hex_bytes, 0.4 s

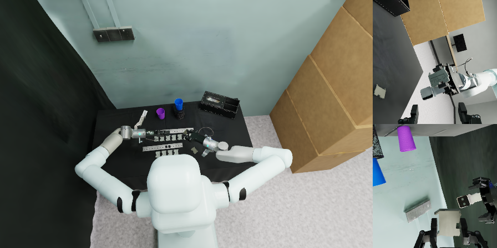R -24 1108 604, -84 15 52, -54 -17 -82, 32. L -148 1099 601, 98 17 9, 19 -94 -27, 59. Camera 1336, -2 85 52, 100 2 0

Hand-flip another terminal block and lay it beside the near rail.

71D87E8DD69861263FB138868E290B71E91460027A
